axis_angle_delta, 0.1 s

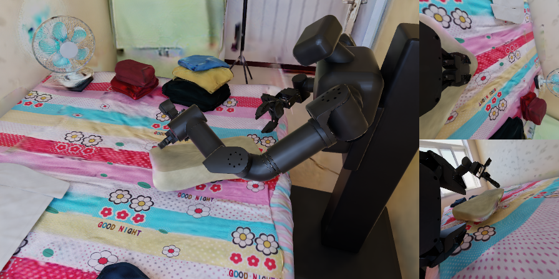R 253 -232 83, 51 79 -34, -39 -15 -91, 82. L 622 46 116, 59 -24 -77, -39 -92 0, 0. Camera 174 968 969, 20 -75 -63, -97 -26 1

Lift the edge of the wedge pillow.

left position: 0.0 -0.2 0.1; rotation: -0.44 -0.58 -0.69 0.2
